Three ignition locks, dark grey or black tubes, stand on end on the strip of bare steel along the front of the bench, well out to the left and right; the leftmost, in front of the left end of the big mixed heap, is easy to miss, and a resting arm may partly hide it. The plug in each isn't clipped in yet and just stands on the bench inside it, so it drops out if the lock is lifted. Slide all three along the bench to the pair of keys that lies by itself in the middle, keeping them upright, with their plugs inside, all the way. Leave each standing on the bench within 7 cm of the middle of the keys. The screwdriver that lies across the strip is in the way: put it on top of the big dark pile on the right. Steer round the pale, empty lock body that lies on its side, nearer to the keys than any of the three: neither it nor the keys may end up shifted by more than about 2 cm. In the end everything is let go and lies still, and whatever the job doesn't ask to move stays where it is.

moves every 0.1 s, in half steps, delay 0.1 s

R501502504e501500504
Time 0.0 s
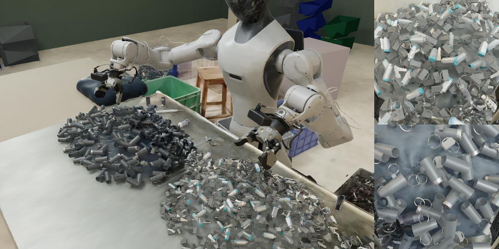C530 R409644548467582453417499556121e468622641 L541635431427557462455501589121e640649491

R502508518498500498500e506498519
R503516539499500494500e511494540
R506522561499500492500e516486561
R510524576499500492500e524478576
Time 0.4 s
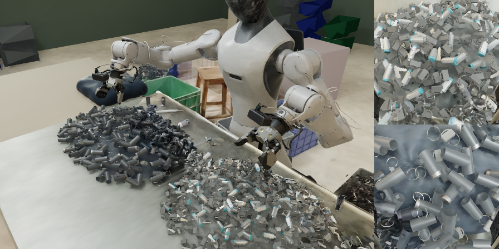C530 R411647554471582451417504556121e470621648 L541635431427557462455501589121e640649491

R517524589499502492500e531466589
R526520596499502490500e538452594
R535514599502500488500e546436593
R544508596504500488500e549418587
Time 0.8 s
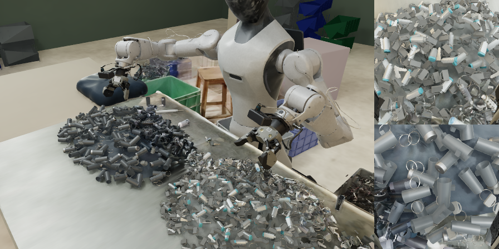C530 R416650570478583449417512555121e477611664 L541635431427557462455501589121e640649491

R553500590504500488500e555402576
R562494581506502487500e556388562
R566484567506504485500e557378544
R572486552508500485500e552368521
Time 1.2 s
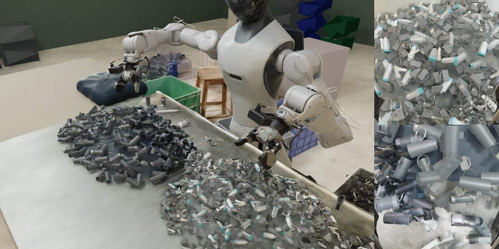C530 R429648583487585448419521555121e488592676 L541635431427557462455501589121e640649491

R573492540508502483500e548368500
R571490525510504483500e543372481
R569494515512504485500e537380464
R566498507510504487500e532392454
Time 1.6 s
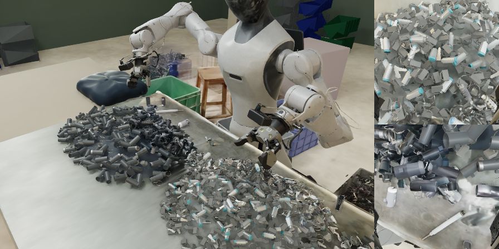C530 R444645587497587451424529557121e496568674 L541635431427557462455501589121e640649491

R558502502510506487500e527406447
R551506499510506487500e519422444
R541506497509504491500e515440449
R528508500507502493500e509458459
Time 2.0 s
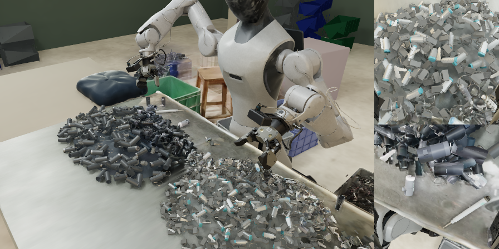C530 R454646586502589455429533562121e500553666 L541635431427557462455501589121e640649491

R516504498504502497500e505474474
R506504501e502490488
hold
hold
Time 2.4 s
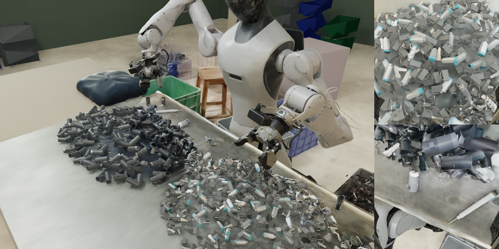C530 R456646586504590457430533563121e502548662 L541635431427557462455501589121e640649491

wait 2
L500498498e500498498
L499496490494498499500e505494495
L497490479488496498500e507488491
L493486473484496498500e512482485
L491480464478496499500e516476482
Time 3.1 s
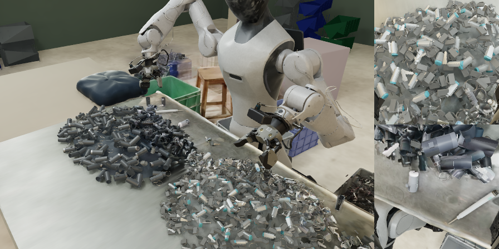C530 R456646586503590457430533563121e501548662 L540634429428555458454507588121e641647490

L492474457472496498500e519470478
L490470452468496496500e521464475
L488464450462496495500e524456473
L486456454456500494500e526450471
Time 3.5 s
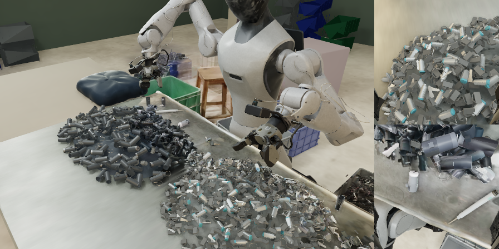C530 R456646586503590457430533563121e501548662 L538625418430543443451529582121e645639485

L483450457452504494500e526444471
L479448463449506491500e526438471
L475448473443510489500e526432471
L470446486439516486500e525428475
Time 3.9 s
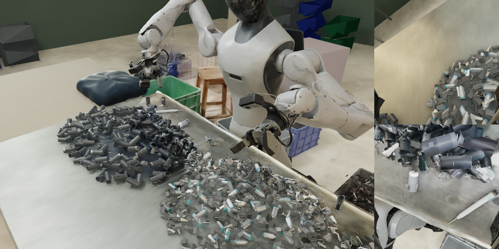C530 R456646586503590457430533563121e501548662 L533613411428521434456560567121e651627479

L468452500440520484500e523422477
L464462515438526480500e521418481
L464476530437532476500e518412482
L466496542439536472500e516410488
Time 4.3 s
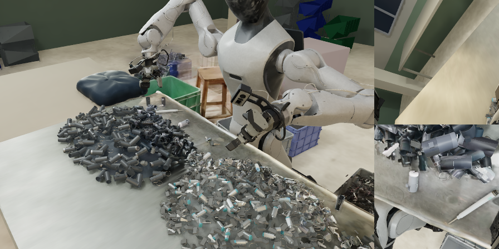C530 R456646586503590457430533563121e501548662 L525603415417501444476589538121e655611475

L471520553442540464500e511408491
L482544562445544459500e508406497
L498564562447546455500e506404503
L521586559452548449500e503410508
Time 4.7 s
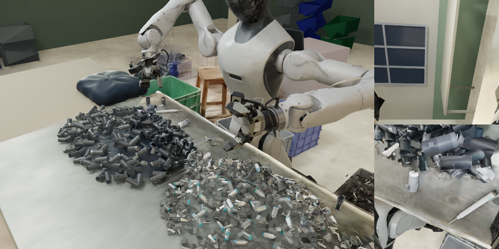C530 R456646586503590457430533563121e501548662 L521611430404508472509600500121e657592474

L541604556459548444500e496410512
L569616545464546439500e494408515
L598622535470544434500e491414521
L624616524475540432500e489418525
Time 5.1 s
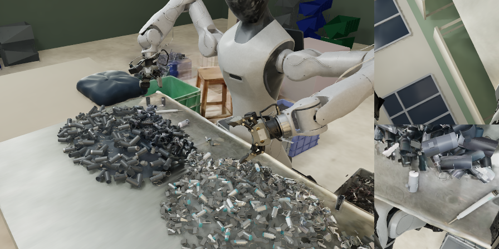C530 R456646586503590457430533563121e501548662 L534635442411545500543584465121e656574477

L646602513479536431500e486422526
L663588503485532429500e484426530
L674566495489526432500e482432530
L683548490490520434500e482438532
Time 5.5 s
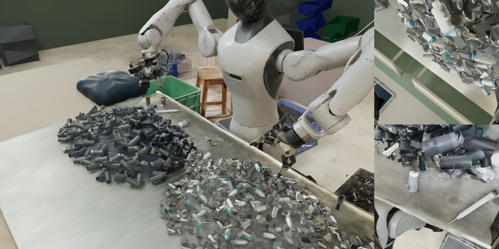C530 R456646586503590457430533563121e501548662 L568654445445583512565551443121e653560483

L681526487494516437500e482444532
L673504486496514441500e480450530
L659490488497510447500e482456528
L642482492498506453500e482464526
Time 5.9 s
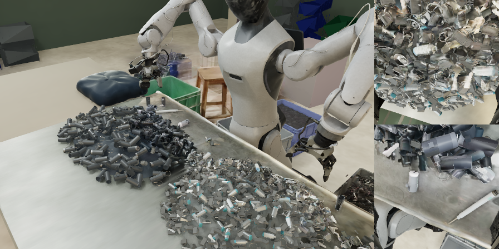C530 R456646586503590457430533563121e501548662 L604656443486598513573519434121e649550488

L620474493499504460500e485472520
L596474494500502468500e488478517
L567478497499500478500e492484513
L541486497500500486500e495490507
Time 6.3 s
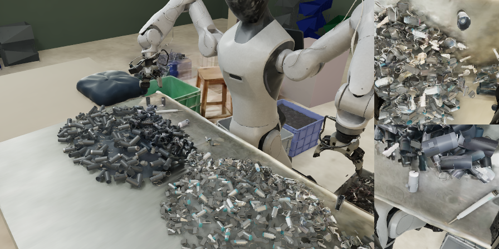C530 R456646586503590457430533563121e501548662 L624651442510599513574501433121e647545492

L516494498e498496502
L504498499
hold
hold
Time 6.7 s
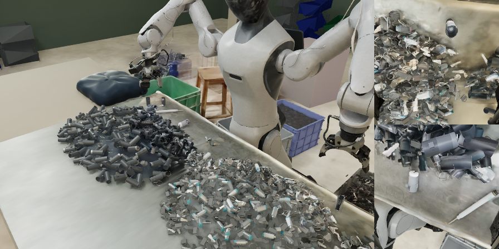C530 R456646586503590457430533563121e502548661 L626651442512598513574500433121e646544492

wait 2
R510518519508512497460 L503518494502500498460
R519536537517524496460 L503536490504500497460
R526546546521526495460 L503546490507500495460
R526544548521526495460 L504546488507500493460
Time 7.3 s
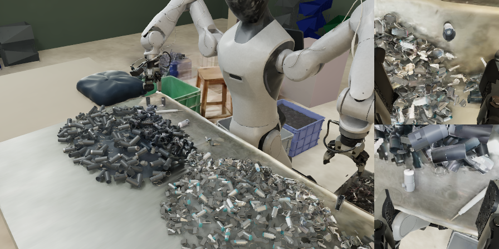C530 R459652592500594465440528575078e503546660 L627656440515598515574499432078e645547488

R524546548521528495460 L504546488507498493472
R526546548521528495471 L504546488509498495486
R526546548521528495486 L504546488509500495500
R526546548521528495500 L504546488507500495500
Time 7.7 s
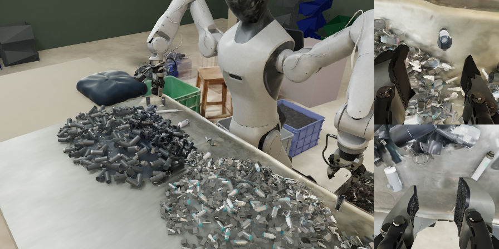C530 R462660600497597478455519588037e503544657 L628663438519596520574500433050e644554481

R528546546521528495500 L503546490507500493500
R528548546521528495500 L505546493507500493500
R525544540521528493500 L503544494504500497500
R522542531521528493500 L502542498e484524480
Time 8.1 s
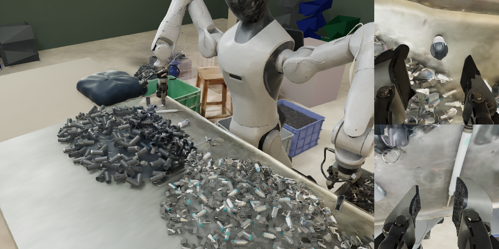C530 R467669610497600494476505597035e499545654 L629672436523594524574499432050e642561474

R517548522513516496500 L502540500e486518484
R516554518504504497500 L506536503
R512540514 L504524503
R507534509 L502520502
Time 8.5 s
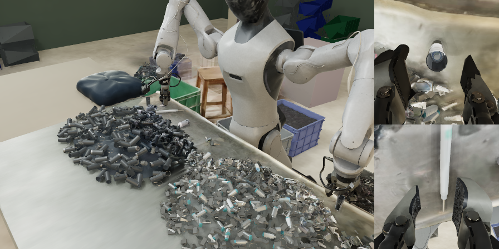C530 R470679615499600502486498599035e491550652 L630680436523594525574499432050e640565471

R501534504 L500518500
R503534504 L500520502
R503528504 L500516502
R500520502 L500510502
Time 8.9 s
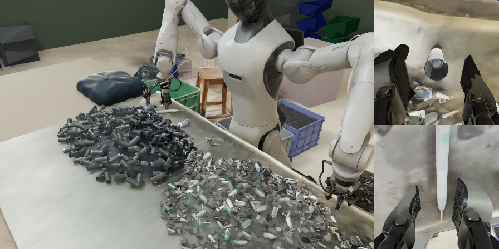C530 R470684616499600502486498599035e487553652 L630683437523594525574499432050e640567470

R500516500 L500508500
R498514500 L500508500
R498514502 L500508500
R498514502 L500508500
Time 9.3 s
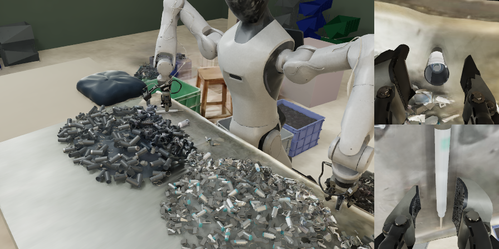C530 R470687616500600502486498599035e485556652 L630684437523594525574499432050e640568470

R500514500 L500508500
R500512500 L500508502
R500508500 L500506500
R498504500
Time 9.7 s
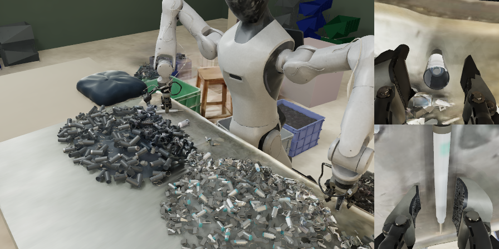C530 R471690616500600502486498599035e483558653 L631686437523594525574499432050e640569470

hold
hold
hold
R496500503500500502466 L498500500500500500460
R497500506500500502466 L500500500500500500460
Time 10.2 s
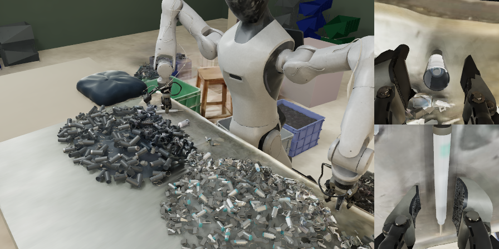C530 R470690616499600502486498599022e483558653 L630686437523594525574500432038e640569469

R499500504500500500479 L500500500500500500463
R500498500498500500491 L500500500500500498478
R500474500498500500491 L499498504500500498478
R500450500500500500491 L497496508500500500478
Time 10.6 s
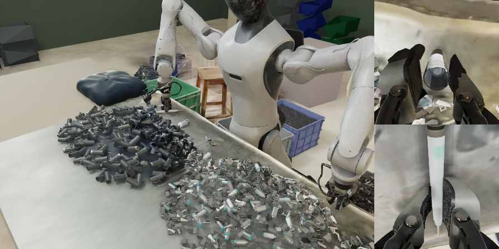C530 R470689617499600502486498599010e484557653 L630686437524594525574499433023e640569469

R496432497 L496496512
R495426495 L496498512
R491428495 L496500514
R478434483500492502491 L494500515
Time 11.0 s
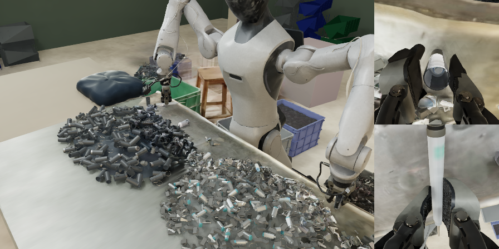C530 R470675616500600502486498599010e494547651 L630685439524594524574499432023e640568470

R469438472500486502491 L494500517
R469454474499488504491 L494498513
R468462470497486504491 L494498515
R463462461498482502491 L493500519
